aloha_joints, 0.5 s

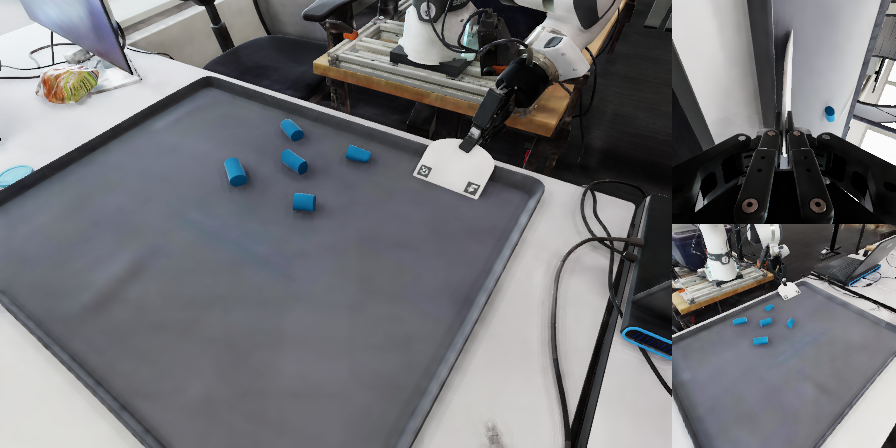R joints 59 22 6 -156 -96 118 80, 290 204 42, 80 -28 -53, 54 -1 84, 5. Camera 892 379 474, -54 -44 -72, -57 82 -6
[1.033, 0.391, 0.101, -2.727, -1.682, 2.061, 1.388, 0.05]

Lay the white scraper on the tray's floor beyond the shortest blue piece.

[0.926, 0.150, 0.029, -2.769, -1.576, 2.129, 1.152, 0.00]
